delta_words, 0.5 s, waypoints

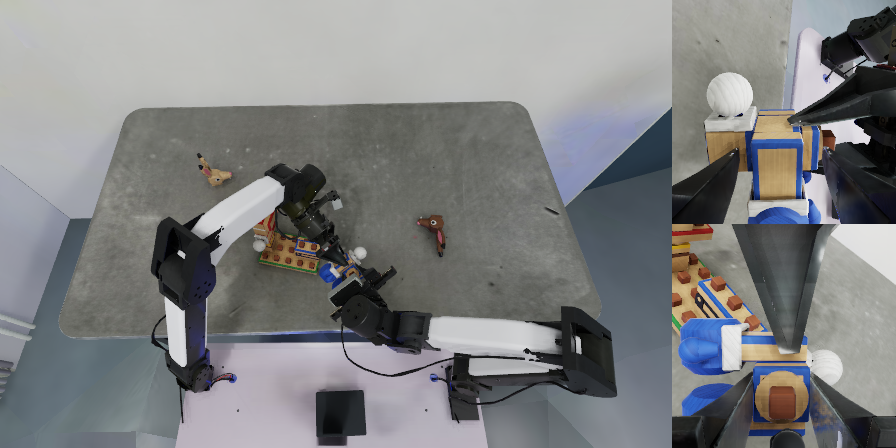R 38 779 300, -29 48 83, 78 -39 50, 31. L 17 768 330, 63 62 -47, 13 -68 -72, 53. Camera 918, 0 88 48, 100 0 0

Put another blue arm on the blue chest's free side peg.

R left 2 up 4 away 3 tipnear 2 cw 1 close 31 L left 53 up 54 away 32 tipaway 2 ccw 2 tipleft 1 open 1
